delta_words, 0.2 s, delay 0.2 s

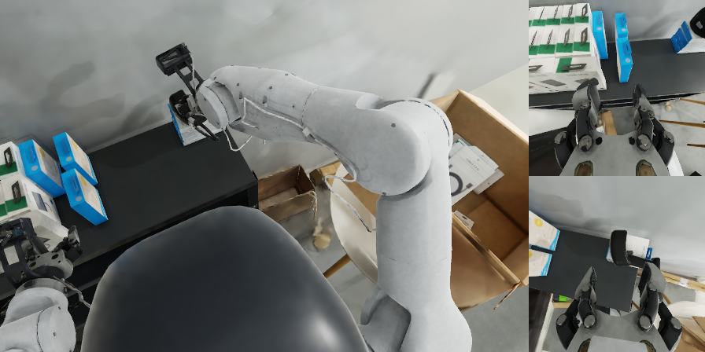R -177 642 549, -47 67 57, 77 0 64, 79. L -428 671 214, -33 47 82, 93 0 38, 55. Camera 1081, 0 88 47, 100 0 0

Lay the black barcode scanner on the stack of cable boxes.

R left 2 up 2 near 1 tipleft 1 open 1 L right 0 tipaway 0 open 1
